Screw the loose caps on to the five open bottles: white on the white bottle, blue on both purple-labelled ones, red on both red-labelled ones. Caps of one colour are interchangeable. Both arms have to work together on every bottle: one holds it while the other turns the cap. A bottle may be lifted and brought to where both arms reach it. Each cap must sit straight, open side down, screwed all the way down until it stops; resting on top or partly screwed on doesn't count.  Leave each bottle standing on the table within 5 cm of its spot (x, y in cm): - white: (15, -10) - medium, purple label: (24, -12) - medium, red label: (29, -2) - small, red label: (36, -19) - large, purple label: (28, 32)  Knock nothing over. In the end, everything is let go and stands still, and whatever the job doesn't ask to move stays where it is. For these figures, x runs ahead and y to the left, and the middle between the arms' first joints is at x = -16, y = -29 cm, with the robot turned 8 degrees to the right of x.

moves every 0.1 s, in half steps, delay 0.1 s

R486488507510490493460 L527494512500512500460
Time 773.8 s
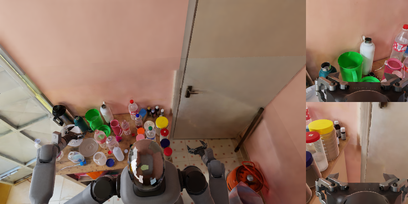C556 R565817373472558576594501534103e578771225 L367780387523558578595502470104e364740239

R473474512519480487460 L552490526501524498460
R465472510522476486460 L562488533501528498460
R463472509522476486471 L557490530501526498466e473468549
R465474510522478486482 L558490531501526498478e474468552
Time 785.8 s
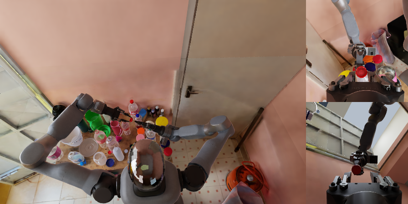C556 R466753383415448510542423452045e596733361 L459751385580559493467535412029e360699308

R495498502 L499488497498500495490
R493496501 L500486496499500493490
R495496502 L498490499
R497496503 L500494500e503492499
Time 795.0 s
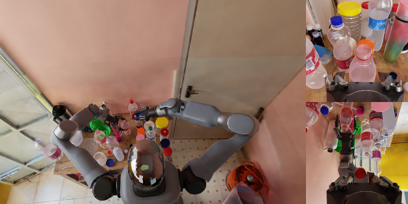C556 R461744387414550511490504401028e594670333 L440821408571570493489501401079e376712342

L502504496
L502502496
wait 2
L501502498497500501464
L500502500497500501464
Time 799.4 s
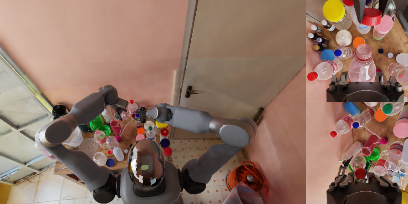C556 R463743389439571536499545411028e579652319 L444770401510599509462513408059e393664321

L510488493503502503490
L510490493503502503490
L509490495
L509490495503502503490
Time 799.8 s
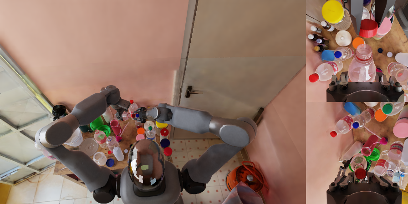C556 R463743389439571536499545411028e579652319 L446768400508599510460513409059e394662319

L507492494
L506494496
hold
hold
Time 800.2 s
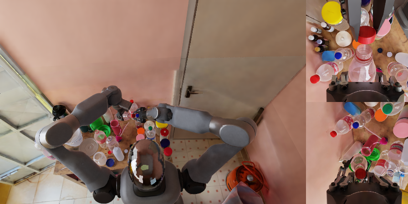C556 R463743389439571536499545411028e578652319 L447767399507599511460513409059e395661319

hold
R497506503
R491510505501500498490
R490510507
R491508505
R491508505502502501490
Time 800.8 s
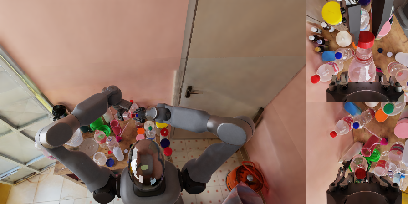C556 R461744390440571537499545411028e576652320 L447767399507599511460513409059e395661319

R489508504
R491510500
R494506499
hold
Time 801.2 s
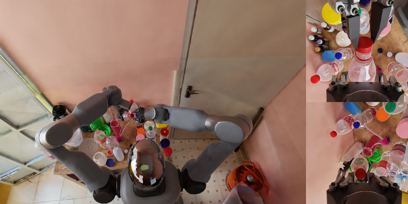C556 R460746391440571538499546411028e575652322 L447767399507599512460513409059e395661319

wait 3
R496502500
R495506502
R492508503
R492508503
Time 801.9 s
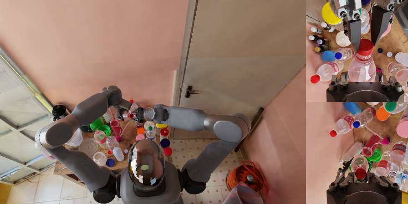C556 R459747391440570538498546411028e574652323 L447767399507599512460513409059e395661319

R492508503
R492508503
R495504502
hold
